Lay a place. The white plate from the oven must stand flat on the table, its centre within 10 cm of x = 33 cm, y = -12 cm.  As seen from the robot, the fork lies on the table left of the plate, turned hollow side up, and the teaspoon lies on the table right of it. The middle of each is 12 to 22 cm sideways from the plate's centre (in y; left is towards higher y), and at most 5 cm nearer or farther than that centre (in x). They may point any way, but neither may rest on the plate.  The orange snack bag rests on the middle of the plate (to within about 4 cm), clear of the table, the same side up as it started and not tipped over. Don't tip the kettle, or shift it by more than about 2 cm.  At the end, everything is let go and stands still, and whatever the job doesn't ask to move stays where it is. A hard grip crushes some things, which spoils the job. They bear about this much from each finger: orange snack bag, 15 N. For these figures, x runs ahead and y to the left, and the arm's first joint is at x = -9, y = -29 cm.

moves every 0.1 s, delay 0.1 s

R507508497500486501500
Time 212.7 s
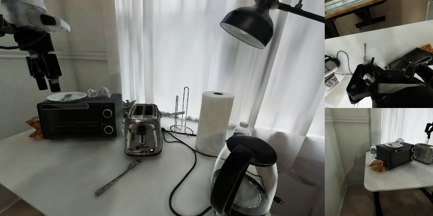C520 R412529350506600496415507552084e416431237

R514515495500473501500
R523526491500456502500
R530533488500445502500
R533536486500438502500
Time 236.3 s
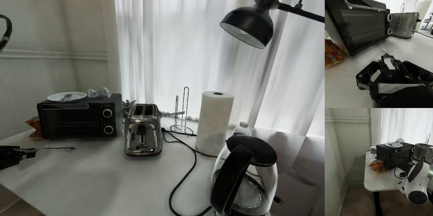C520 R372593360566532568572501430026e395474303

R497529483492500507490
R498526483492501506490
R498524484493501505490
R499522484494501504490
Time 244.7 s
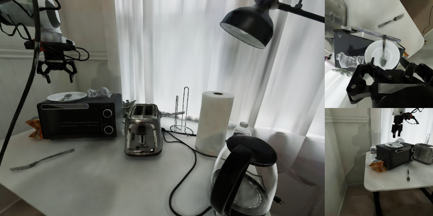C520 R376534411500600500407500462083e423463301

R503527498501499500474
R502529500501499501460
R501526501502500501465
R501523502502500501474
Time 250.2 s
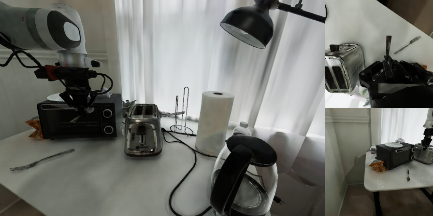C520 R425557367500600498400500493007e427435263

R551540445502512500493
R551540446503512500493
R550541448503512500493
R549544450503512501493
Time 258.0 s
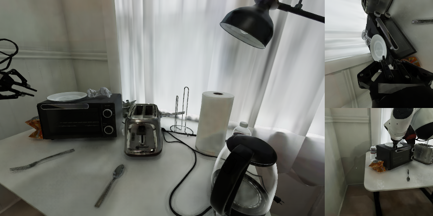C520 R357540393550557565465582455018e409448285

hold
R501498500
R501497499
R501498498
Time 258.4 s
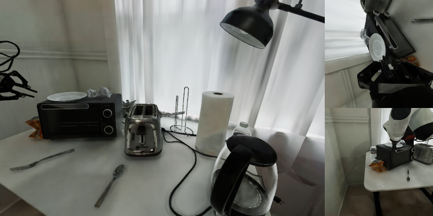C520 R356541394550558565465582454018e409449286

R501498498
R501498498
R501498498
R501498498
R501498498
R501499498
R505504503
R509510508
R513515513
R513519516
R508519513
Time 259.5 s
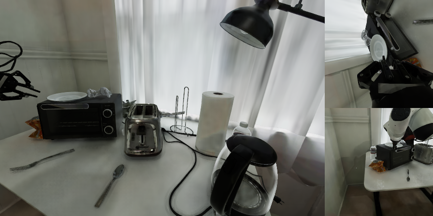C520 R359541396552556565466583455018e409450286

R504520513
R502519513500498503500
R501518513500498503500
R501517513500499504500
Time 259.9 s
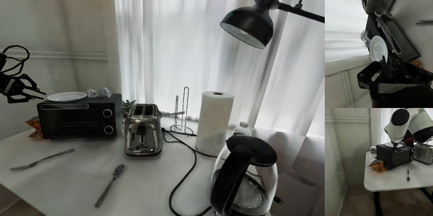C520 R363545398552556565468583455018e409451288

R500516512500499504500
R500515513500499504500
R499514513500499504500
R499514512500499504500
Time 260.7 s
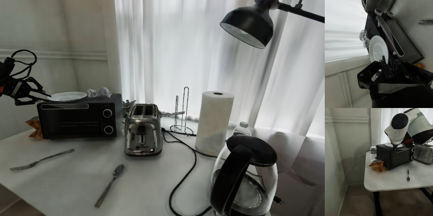C520 R365548401552555565468583454018e410453290

R495510507500500505500
R496508506500500504500
R498506504
R499503502
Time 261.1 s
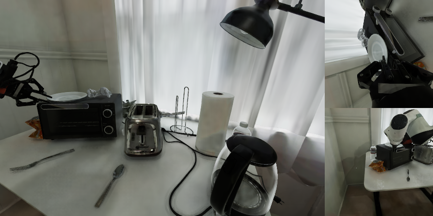C520 R364550403551557565466582454018e410454291

hold
R498501498
R499501498
R499501498
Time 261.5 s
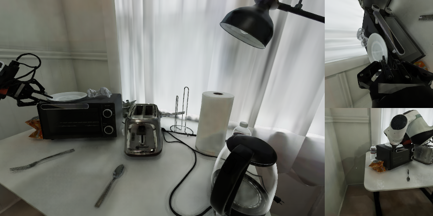C520 R364550404550557565465582455018e411454292

hold
hold
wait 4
R501501499500500500482
R501501499500500500482
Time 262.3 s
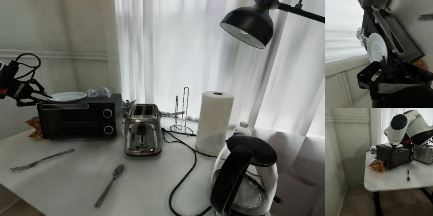C520 R364550403550557565465582455016e411454292

R501500499500500500484
R501500498500500500493
R501501498499500500493
R501501498499500499493
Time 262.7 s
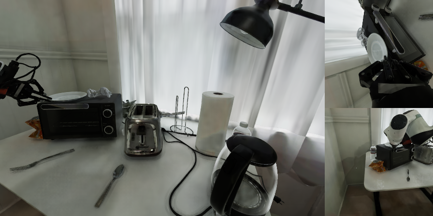C520 R364550404550557565465582455007e411454292

R501501498
R501501498
R501501498
R501501498
R501501498
R501501498
R501501498
R501501498
R501501498
R500501498
R500501498
R500501498
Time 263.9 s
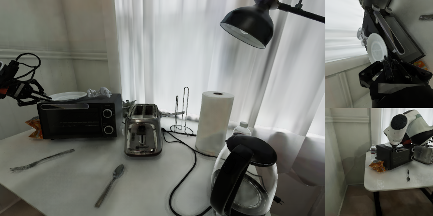C520 R364550404550557565466582454007e411454292

R500501498
R500502498
R500502498
R500502499
hold
R500490499
R500479499
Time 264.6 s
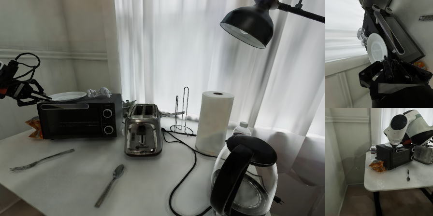C520 R364550403550557565466582454007e410454292

R501463499
R501448501
R510444487
R519445473504501500494
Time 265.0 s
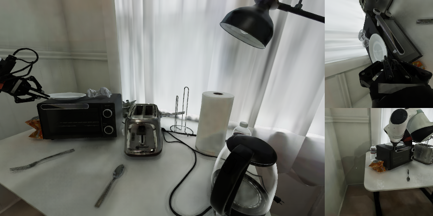C520 R364545401551559562465580452005e411451288

R532457454504502500500
R541466443505502499500
R547470436507502499500
R549471433508502499496
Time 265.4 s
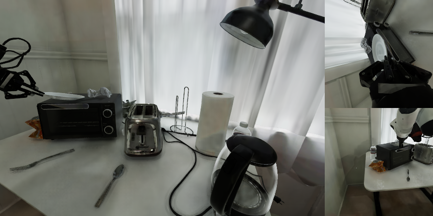C520 R371540388553562558462578450004e412442276

R550471431509503499496
R550470431509503498496
R548479432509503498496
R547489434509503498496
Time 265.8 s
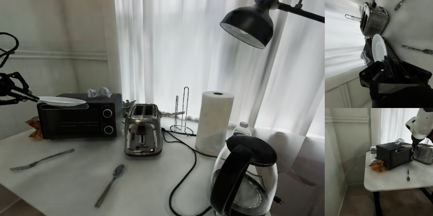C520 R384540366555563555460578452004e412434254

R541507445509501499496
R534522454509500499496
R524538467508498500496
R515548479508497499496
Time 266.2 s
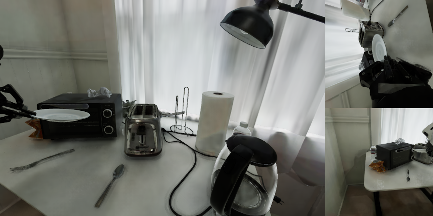C520 R397548346559561553458579455004e410432237

R508555489507496500496
R503562495506496501496
R502567498505496501496
R499570500505497501496
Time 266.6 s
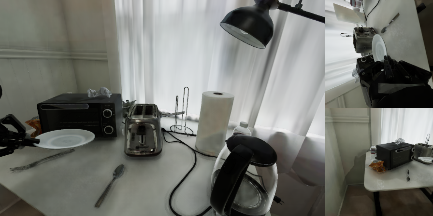C520 R404567336560558555460581457004e410433246

R494565505504497502496
R490560510504497504496
R486549518505498504496
R484540523506498504496
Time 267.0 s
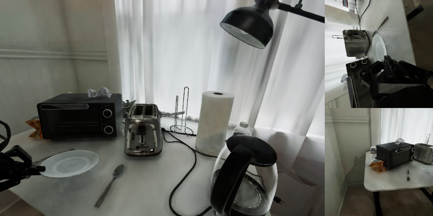C520 R408587329560559554461581456004e415440272

R482529526506497503496
R481522527507497503496
R481516525506497503496
R481516522505497504496
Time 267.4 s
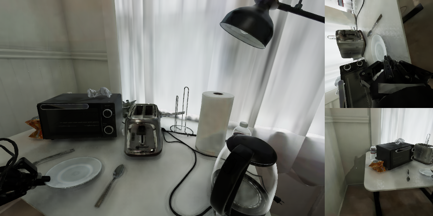C520 R409596330561557555462582457004e417448286

R481515520504497505496
R482515519503496506496
R482513519503496506495
R482512519503497506495
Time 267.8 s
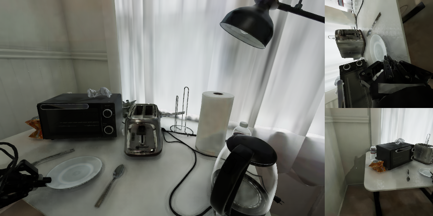C520 R409598331562556555463583458005e416451289

R482511518503497505495
R482510518502497505495
R482510518502497505495
R482509518502497506495
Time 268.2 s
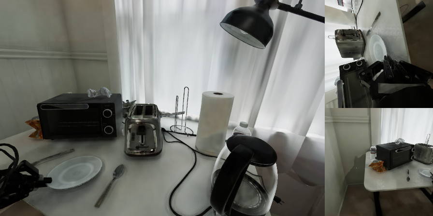C520 R409598331562555556463583459005e416452290

R482509518502497506495
R484509515502497505495
R488507510501497504494
R492504505500498503494
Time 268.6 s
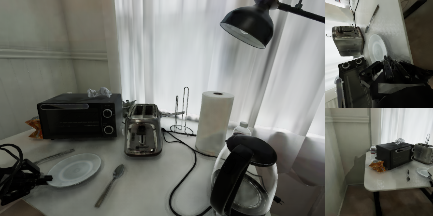C520 R406600335559556558461583460006e417453292

R496502501
R498500499
hold
hold
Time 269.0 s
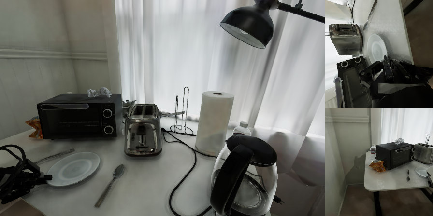C520 R404601336558557559460582460006e417454293

R500499498
R500499498
R501499498
R501499498
R501499498
R501499498
R501499498
R501499498499500500514
R501499498499500500510
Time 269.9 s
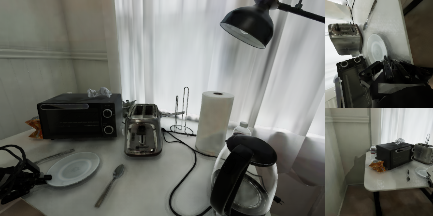C520 R404601336557557559460582460006e417454293

R501499498499500499510
R505495501
R505496501
R505496501
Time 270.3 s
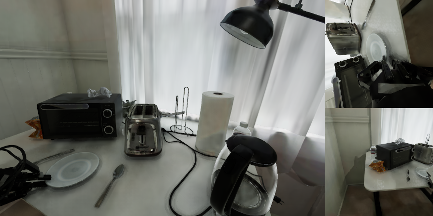C520 R403602335556559558459581458016e417454293

R505496501
R505496501
R505496501
R504496501
R504496500
R496492493
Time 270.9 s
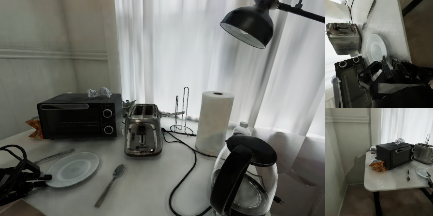C520 R404602335557558558460581458016e417454293

R487489486
R474474484
R465460485
R456445502501498500507
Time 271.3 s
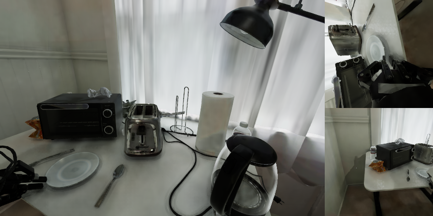C520 R401600331558559556459581457016e416453291

R451433519501496501507
R444433538497494503526
R439438549492493505521
R436445557489492506539
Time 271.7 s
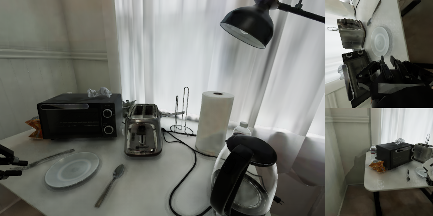C520 R386585335556561556460579454030e413445281

R435452560487492507530
R434462563486492508540
R432471565485492508531
R432483569486493508522
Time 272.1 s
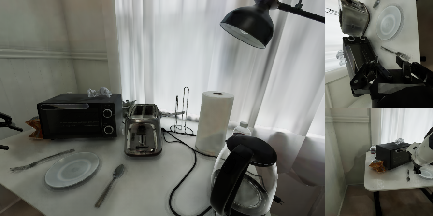C520 R369570353549569553461572442067e413443277

R431495572486494508513
R432509575487495507500
R434518577487495506500
R435524578487496505500
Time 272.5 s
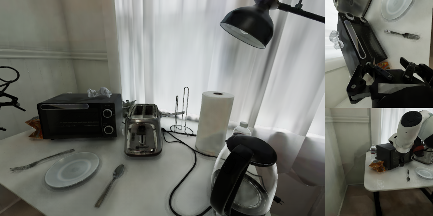C520 R352564374540577549462563432084e412451288

R435525580488496505500
R439523576489497504500
R442521571489497504500
R452517557491498503500
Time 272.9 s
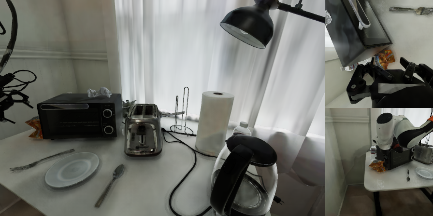C520 R336570396534584542464553424084e404470303

R460513545493499502500
R472508528496500501500
R481503516
R487498508
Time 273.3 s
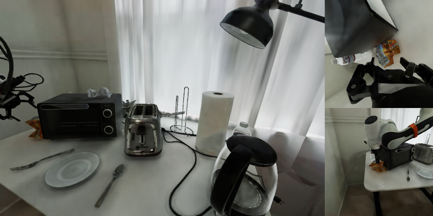C520 R327575408532587537465548419084e395486308

R491495504
R493494502
R494494501
R495495500
